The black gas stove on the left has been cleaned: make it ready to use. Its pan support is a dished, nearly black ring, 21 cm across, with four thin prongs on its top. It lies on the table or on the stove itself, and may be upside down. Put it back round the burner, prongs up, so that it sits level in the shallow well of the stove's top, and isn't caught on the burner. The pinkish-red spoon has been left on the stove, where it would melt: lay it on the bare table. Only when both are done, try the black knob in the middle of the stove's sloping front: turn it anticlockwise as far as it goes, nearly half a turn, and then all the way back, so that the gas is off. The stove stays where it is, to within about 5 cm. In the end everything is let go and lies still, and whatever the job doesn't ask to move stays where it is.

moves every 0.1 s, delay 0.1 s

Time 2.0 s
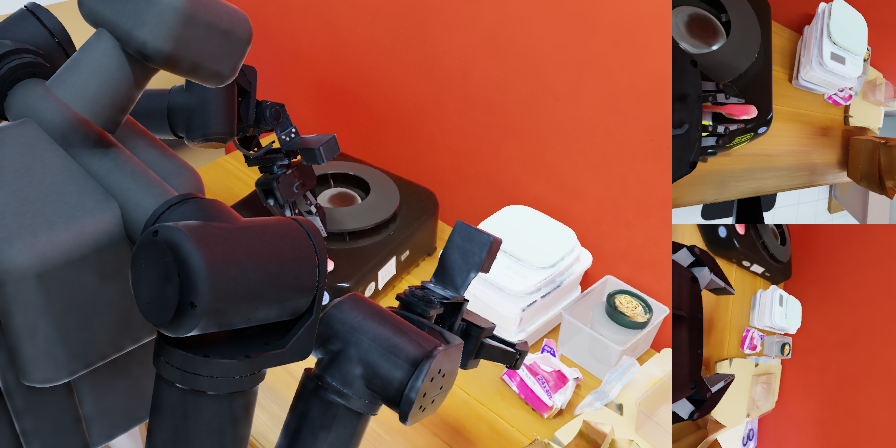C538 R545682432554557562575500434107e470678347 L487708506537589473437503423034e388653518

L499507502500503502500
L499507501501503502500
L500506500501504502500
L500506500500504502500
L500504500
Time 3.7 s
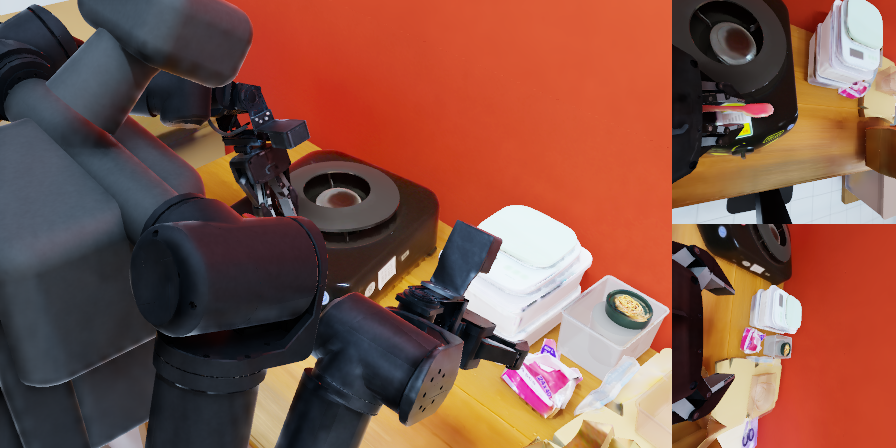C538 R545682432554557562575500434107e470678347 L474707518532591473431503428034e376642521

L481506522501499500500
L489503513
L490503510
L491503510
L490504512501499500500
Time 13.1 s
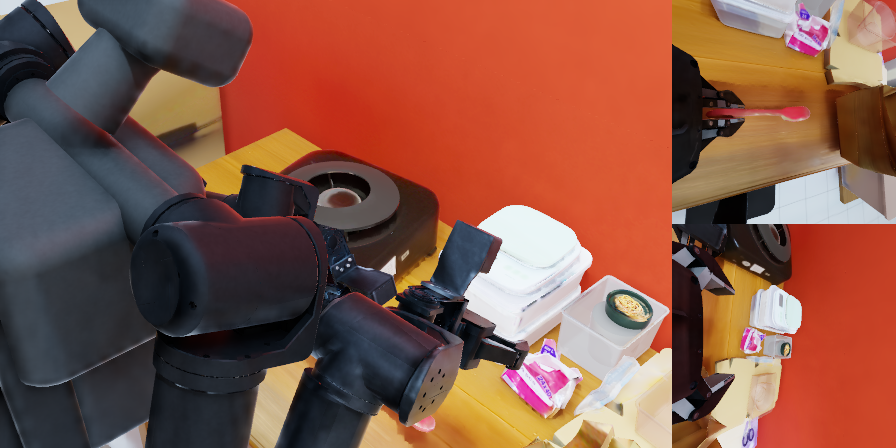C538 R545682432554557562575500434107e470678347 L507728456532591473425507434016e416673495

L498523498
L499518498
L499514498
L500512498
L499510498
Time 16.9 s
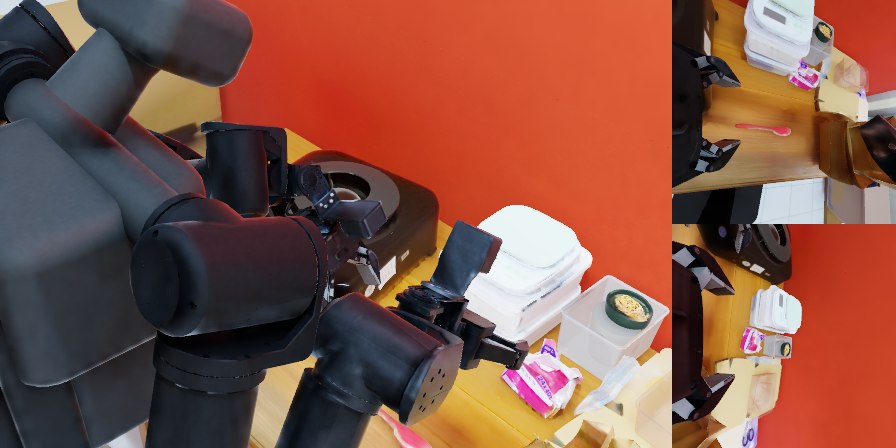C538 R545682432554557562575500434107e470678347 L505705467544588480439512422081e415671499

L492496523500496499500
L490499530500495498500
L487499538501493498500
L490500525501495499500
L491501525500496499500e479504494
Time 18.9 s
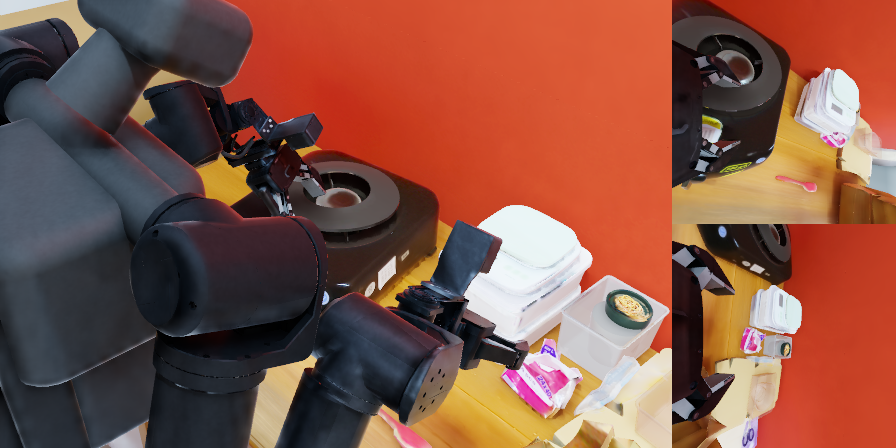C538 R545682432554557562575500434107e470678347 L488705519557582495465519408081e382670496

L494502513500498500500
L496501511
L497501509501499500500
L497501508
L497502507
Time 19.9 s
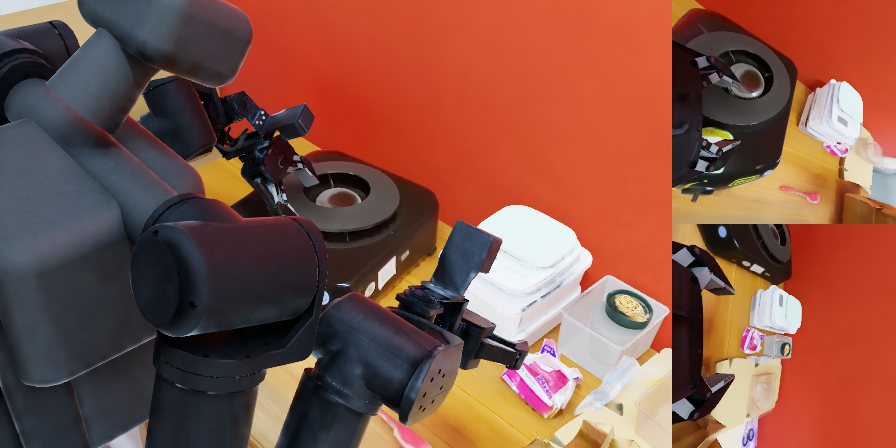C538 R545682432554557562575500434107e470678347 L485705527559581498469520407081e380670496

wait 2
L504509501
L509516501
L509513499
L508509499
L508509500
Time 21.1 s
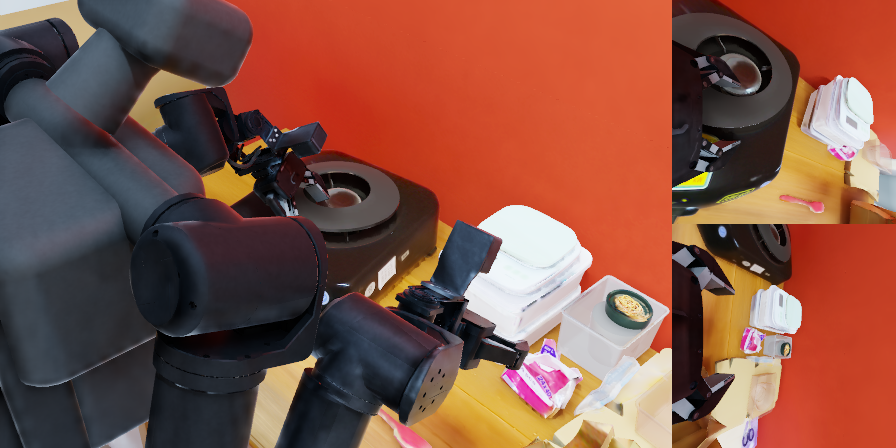C538 R545682432554557562575500434107e470678347 L490714527558581497469520407081e384672495

L504503499
L505504500
L505505500
L505504500
L504503499
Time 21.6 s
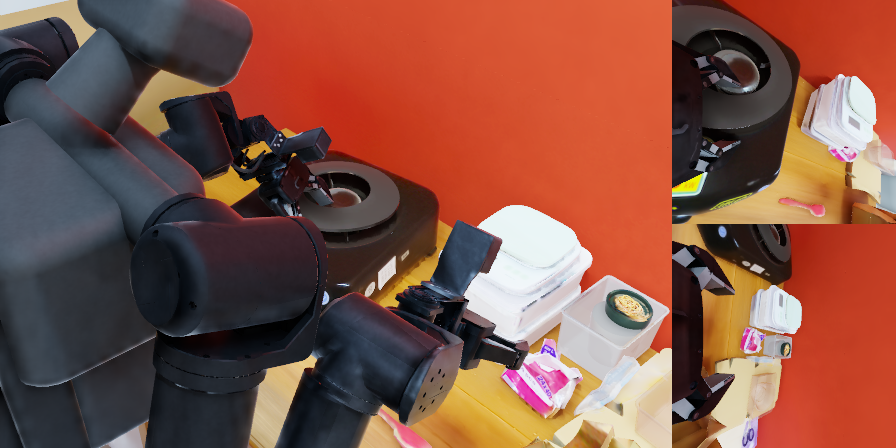C538 R545682432554557562575500434107e470678347 L491716527558581497469520407081e385672494

L503501499500501500460
L502500500500501500460
L502500500500500500460
L499503498500500501460
L499503499500500501460
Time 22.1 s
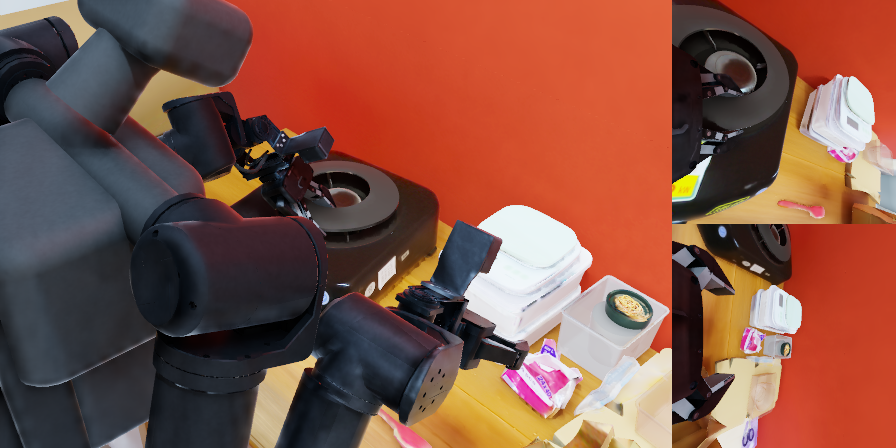C538 R545682432554557562575500434107e470678347 L493715527559581498468521407052e386672495

L499503498500500501460
L499503499
L499502499
L499502499
L499502499
L499502499
L499502499
L499502499
L499502499
L499502499
L499487499
L499472499
L502470501
R494502506505498504460 L505465501502500497490
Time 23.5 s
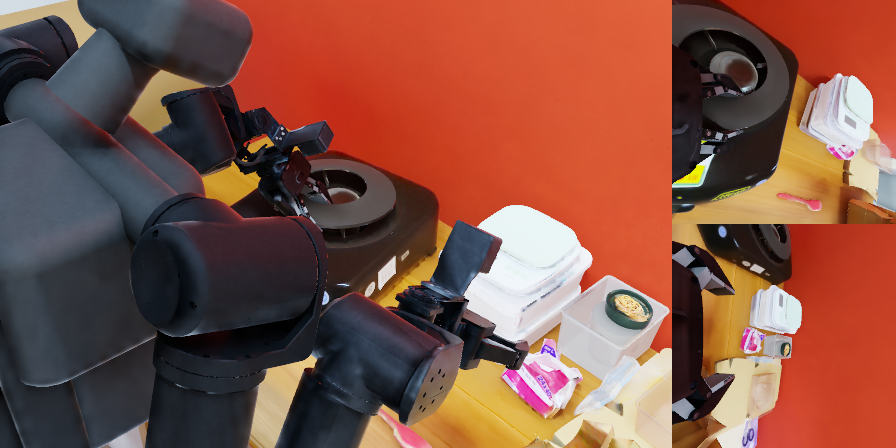C538 R545682432554557562575500434107e469678347 L491711526557582496468518407052e386672496

R488503513510495508460e495495489 L503463498
R489505509508497508460e498494486 L505466499
R493508505507497507461 L506473497497500492490
R487507512512495509474 L504476494490499487490
R483509514513494512485 L502476492487497485490
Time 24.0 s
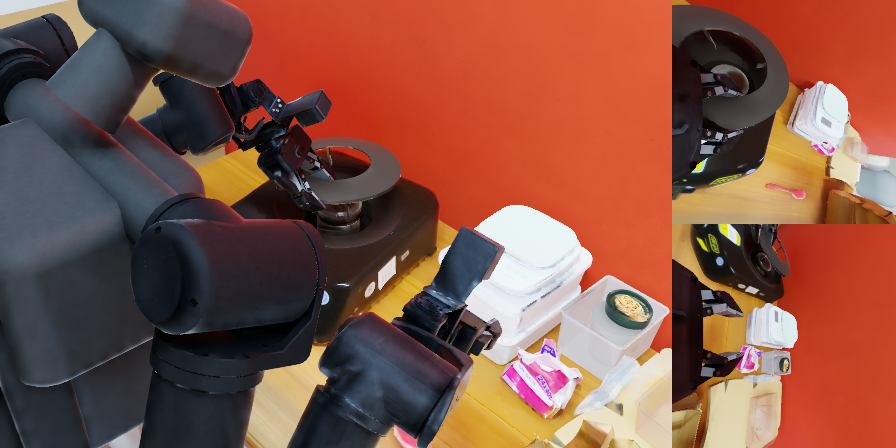C538 R540682438542552575579519442050e468676343 L493698524562578493469516406052e387671497

R482509514513494513500e494493487 L502477492488496485490
R484508515513494512500e500492483 L503477488488496485490
R484511513511494511500 L502477488487496485490
R481510515512494512500 L502477487487497484490
R482508516514494512500e500496491 L502478486488497484490
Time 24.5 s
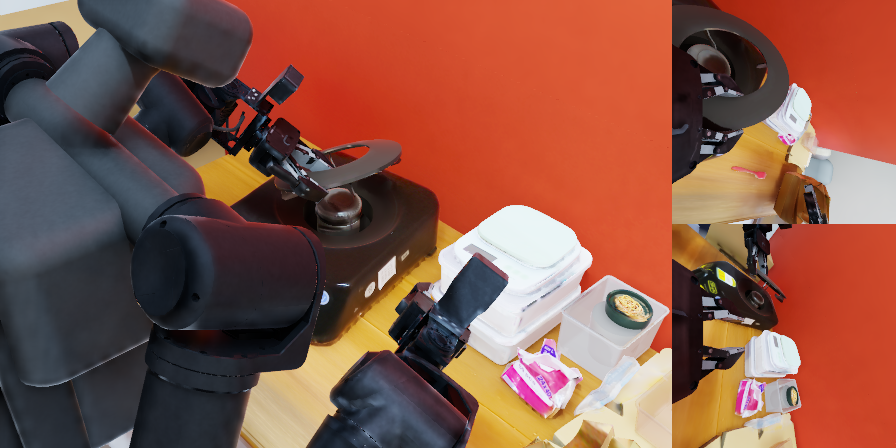C538 R531685447523538589578547459041e465674339 L494688517580556480476499403052e386677483

R482508517514494512500e505495490 L502480485487496485490
R481511515512493512500 L502480484487496485490e497505472
R481509516513493512500 L501481485487497485490e493502475
R483507517513494511500 L499484487488497486490
R483505518514494511500e510502501 L501485487488496486490
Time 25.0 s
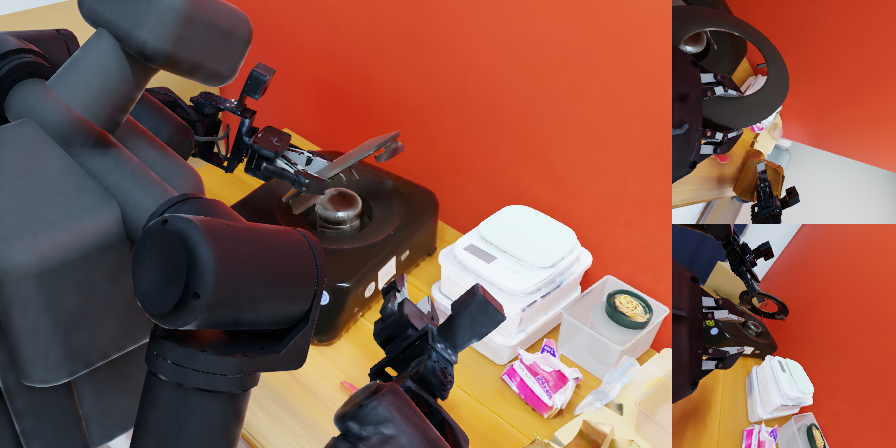C538 R521687455506518598569570483041e465673338 L496679508593527474478481404052e386681467

R483504518514494512500e513502500 L502486485487496485490e496500471
R482509516512493511500 L501486484487496485490e491498475
R483506517513493511500 L500489484487497487490
R486503517514493512500 L501487483487497486490
R488502517514494512500e515507513 L502485482487496485490e489495479
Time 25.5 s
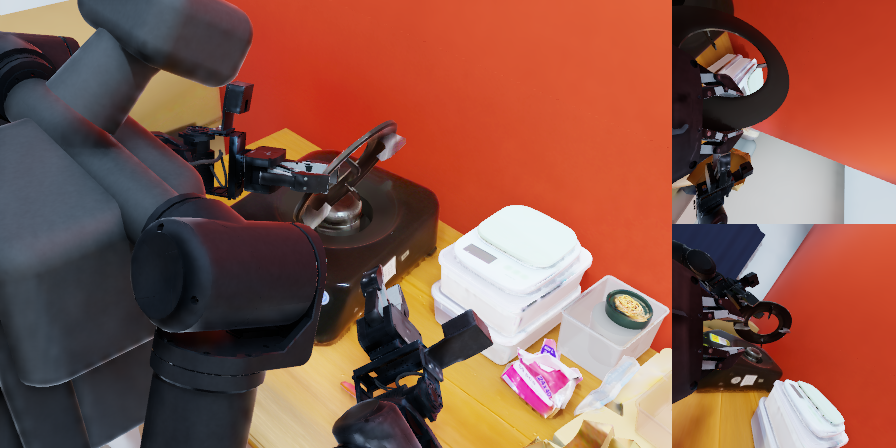C538 R512689463493493600554584509041e468675342 L497672499597496476476465409052e385681452

R489501518513495510500e517506511 L501489483488497488490e484494487
R487503516509495507500 L500493484491499491490
R490500515507496506500 L501493488493499492490
R495498511506497505500 L501493492495499493490e491497500
R496498509505498504500e513502505 L501494494496499495490e489497504
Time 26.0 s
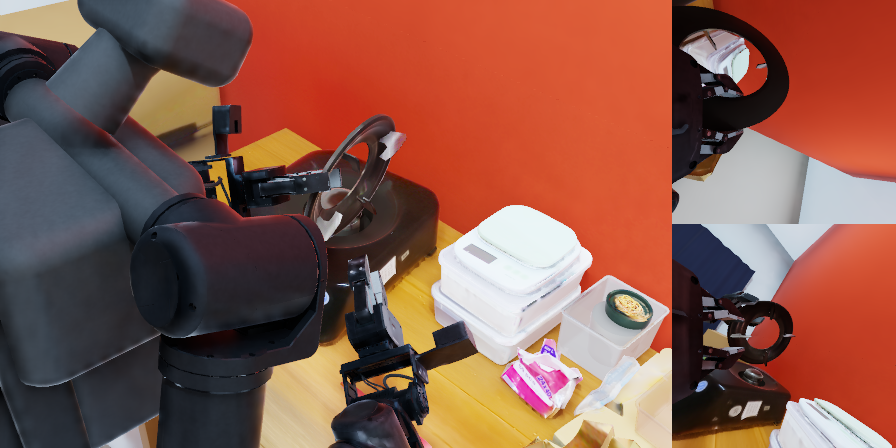C538 R507689470488474596539587529041e472678348 L497667492595474482472454416052e382679445

R497498508505498504500e515501502 L500495493497499496490
R495500507504497503500 L501494493497499495490
R497499506503498502500 L501494495496499495490e491498506
R498498506503498502500 L501493495497499495490e487498513
R498497506504498503500e511501504 L500496493498500497490
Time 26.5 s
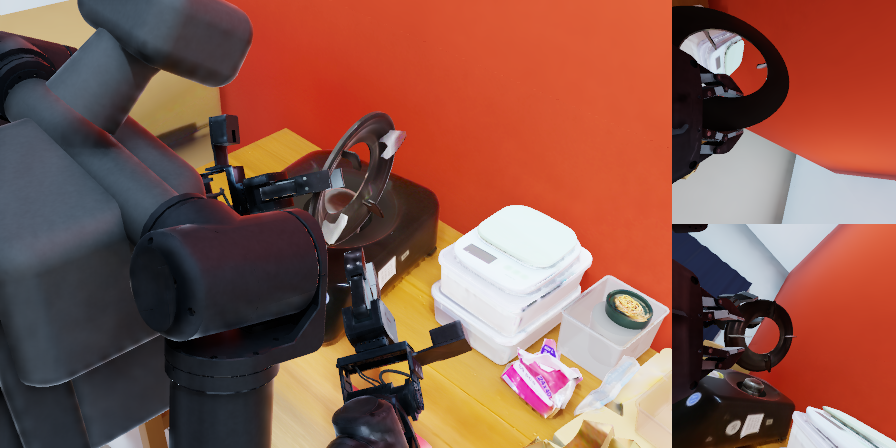C538 R505688473486466593533587537041e477679350 L498665490593466487470450419052e378678446

R497497507504498503500e512501504 L500495494497500496490
R497500504 L500495498498499497490e492499510
L500496499e491499513
L500498498
L500497499
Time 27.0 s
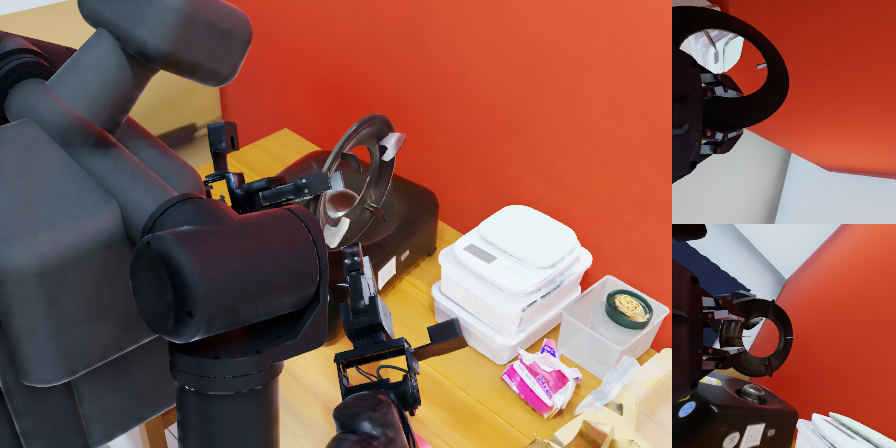C538 R504688475485462591530586541041e479680352 L498665488592462488469448420052e374677449

L500496501
L500496501
L500497501
L500497501
hold
hold
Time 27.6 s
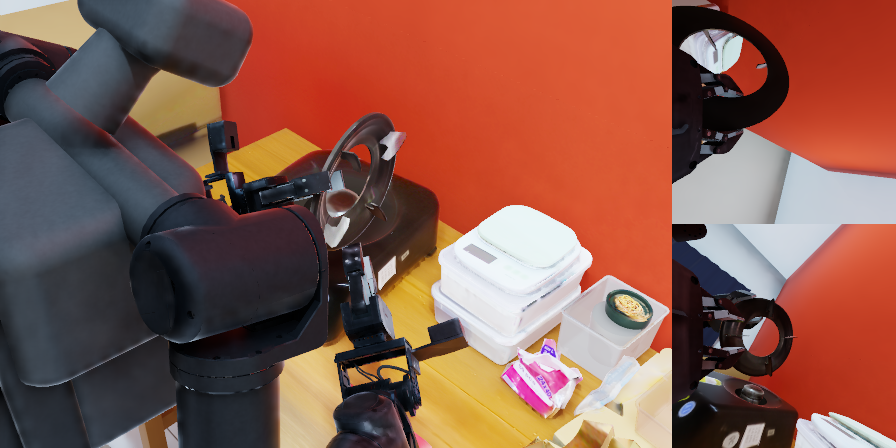C538 R504688475485462591530586541041e479680352 L498664488592462488468449420052e374677449

hold
hold
R494499508500501502500
R489499514500502503500
R486498516500502503500
R492500509e503500501
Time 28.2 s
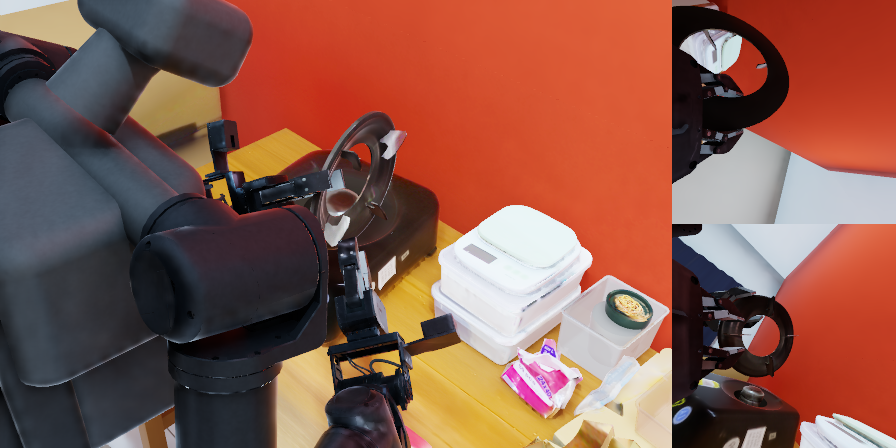C538 R502687478488462592529587540041e478680354 L498664488592462488468449420052e374677450

R494499507e509500499
R494500508
R494498509
R497498506
R497498506e508500501
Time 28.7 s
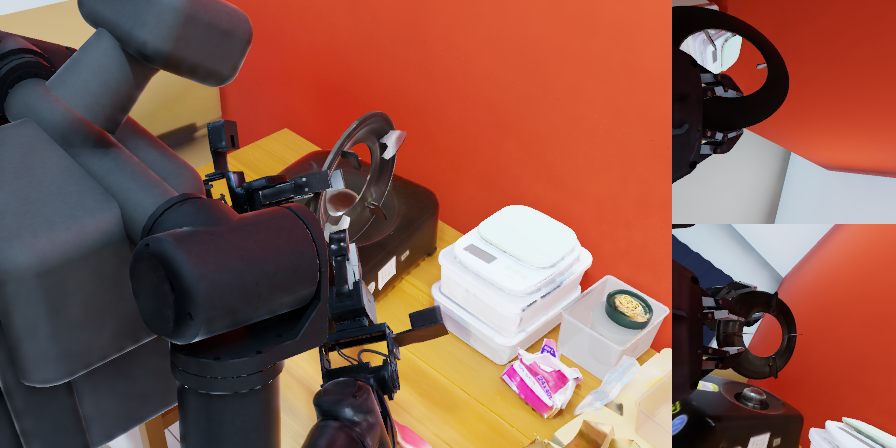C538 R499687482489462592528587540041e479680355 L498664488592462488468449420052e374677450

R497498506e510500501
R496499506
R497499506
R498499506
R498499504500500500460
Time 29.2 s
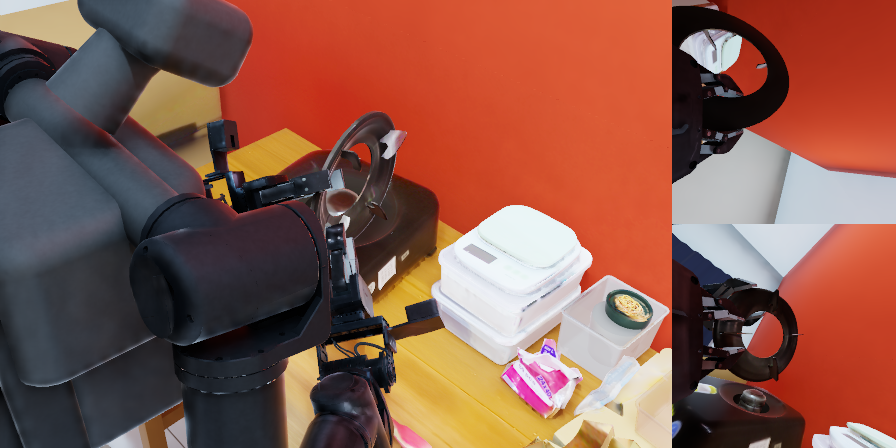C538 R498686484489462592528587540041e481680356 L498664488592462488468449420052e374677450

R499499502500500500460e505499500
R500500501500500500472e505499499
R499501500500500499492
hold
hold
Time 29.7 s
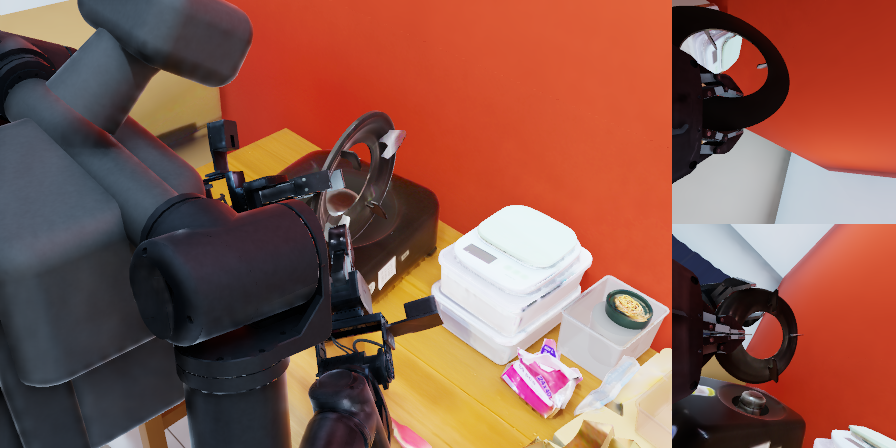C538 R498685485489461592528587540002e482680356 L498664488592462488468449420052e374677450

hold
hold
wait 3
L500500499500500500527
L500500499500500500527
L500501500500500500523
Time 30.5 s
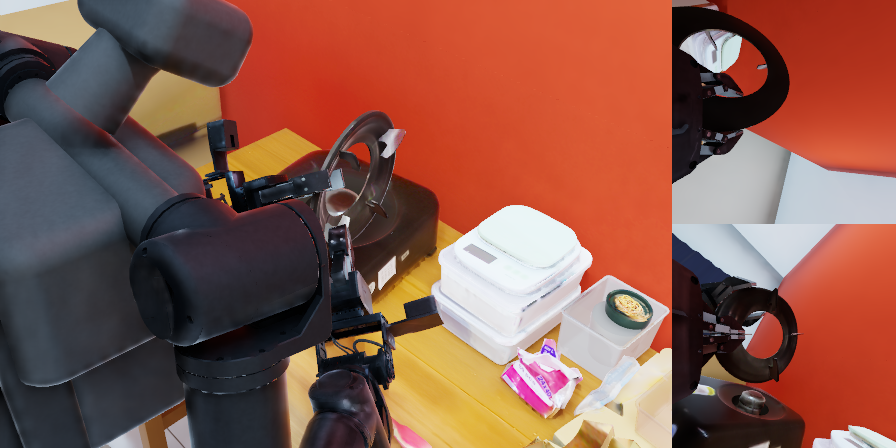C538 R498686485489462592528587540002e482680356 L498663488592462488468449420062e374677450

R500498500 L501503499500500501507
R500498500 L501503499
R500498500 L500502499
R500498500
L486507502
L473513504
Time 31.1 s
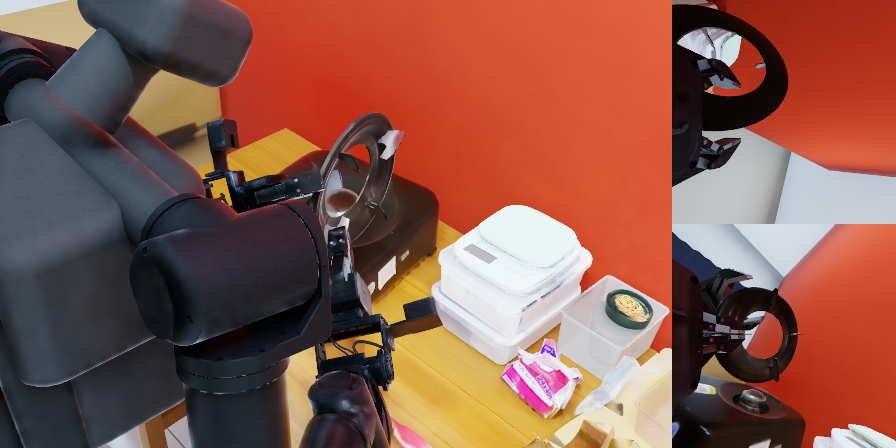C538 R498686485489462592529587540002e482680356 L497664488591461488468449420077e373676450

L472514505e471488512
L475514505505499504500e467485520
Re509499498 L476515501511499508500
R502501508495499493499e519498500 L477513502514497510500
R504503516491497485499 L478510503515496511500
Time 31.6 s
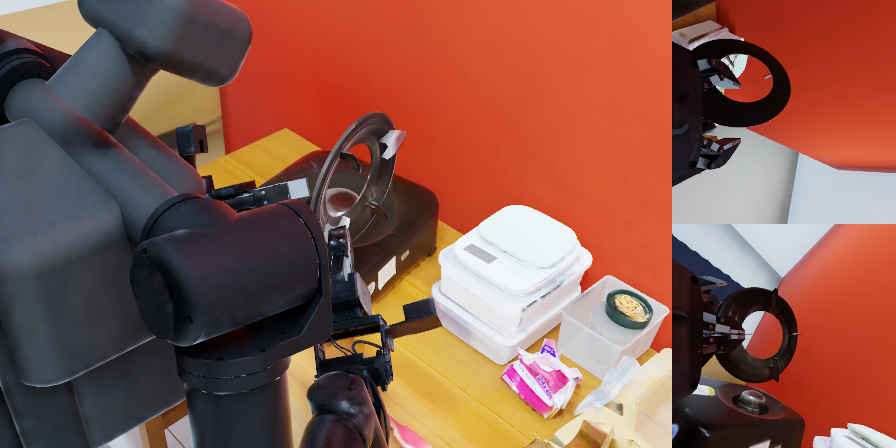C538 R498686485489463592529588538002e484680356 L485670490594469486473455415077e361670454

R508498519491497482499 L478512503516496511500e472479508
R508498520491498482499 L478515502516497511500e474479506
R506498520491498483499 L481518500516497511496
R505498521491497483499 L484517500516496511500
R504499522491497482499 L487516499515497511500
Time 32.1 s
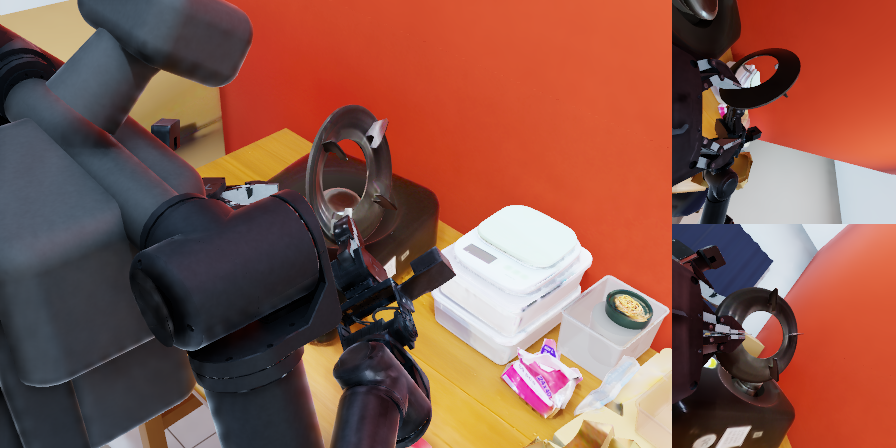C538 R500689495477486596553581525002e495679360 L475677490599492487486477404076e350661454

R505500524491498482499 L489514499515497510500
R503500521491498482499 L490514499516497510500
R501499519491497482499 L489515499516497510500
R500498517491497483499 L489517499515497510500
R501499518491498482499 L489518498515496511500
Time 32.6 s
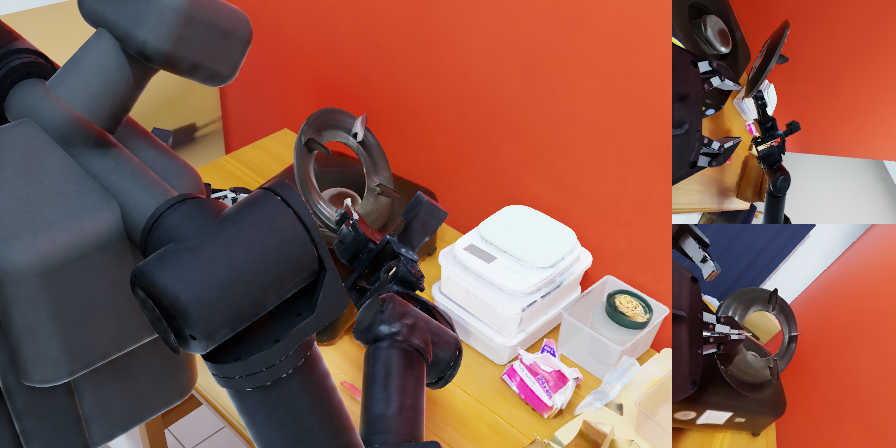C538 R501692504472512595575564514002e505676368 L470686490599513494494504400074e344655453

R501500518491498482499 L489519497515496511500
R499499520492497483499 L490518496515497510500
R498498521492497483499 L490519496514497510500
R498500521491497482499 L490519497514497510500
R498501521491497482499 L490519496514497510500
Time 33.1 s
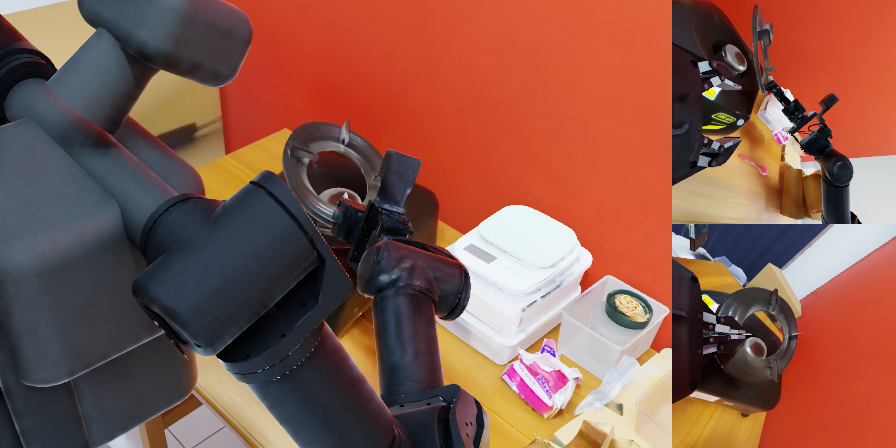C538 R500695512476537590592540507002e513672380 L465696490594532508497531405074e341650449

R498501522491497483499 L490519496515497510500
R498501522491498483499 L490519496515496510500
R498501522491498482499 L490519496514496510500
R498501519491497483499 L491518495513497510500
R499502517491497483499 L491518495514497510500
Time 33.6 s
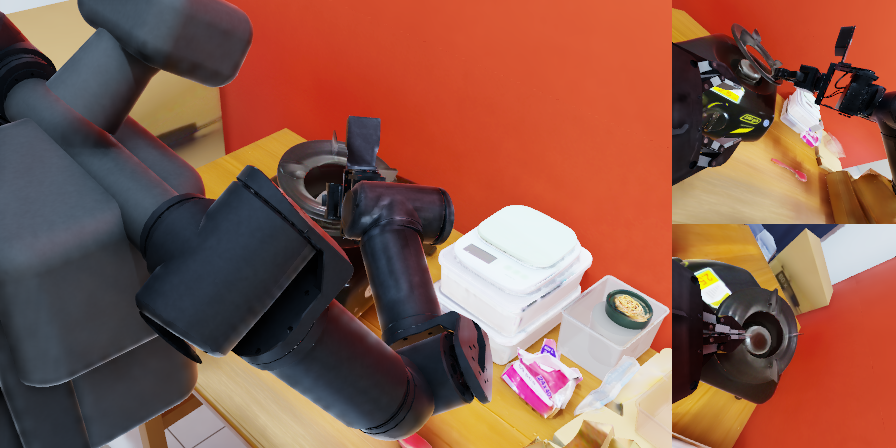C538 R499698521488559580599511507002e516666396 L459706490586545525495556417074e340647445

R500506514496499489499 L491519495515496510500
R499509512500499496499e504491511 L490520495514496510500
R500517505e505494503 L491519495513496510500e505505494
R504518501 L493518497514496510500e506507496
R504511500 L497516497514498510500
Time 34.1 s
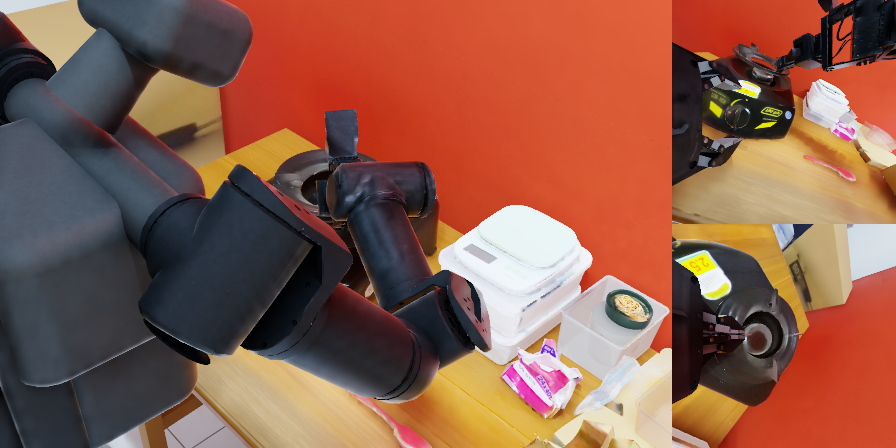C538 R498703526493564576600500509002e517661404 L454715489574551544487575435074e342648439

R503505500 L498515498514497510500
R502501501 L501514502513497509500
R502501501 L503514503511497507500e514519503
R502501500e508493501 L504512505509498506500e512519510
Re509492501 L505506502505500503500
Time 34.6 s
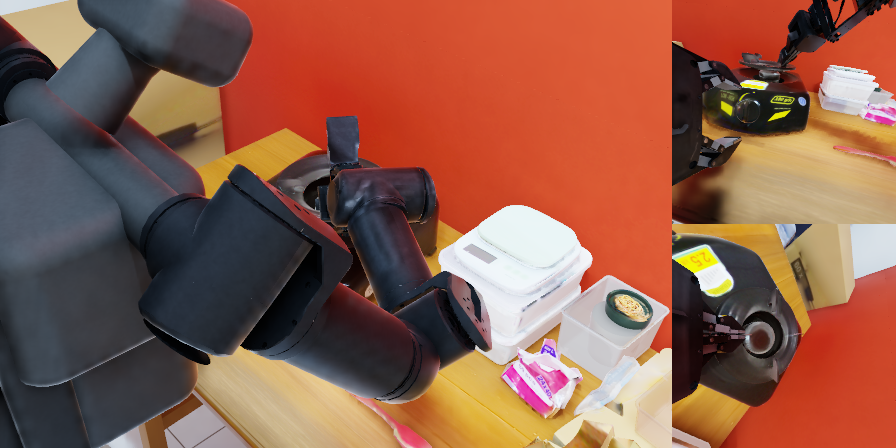C538 R498705526493564576600500509002e517661404 L453722491562550560477585453074e348654436

R505500500 L505504503504500503500
R503499501 L504503505505499503500
L505504504505499503500e508512511
L505503504504499503500e507512514
L507502503505500503500
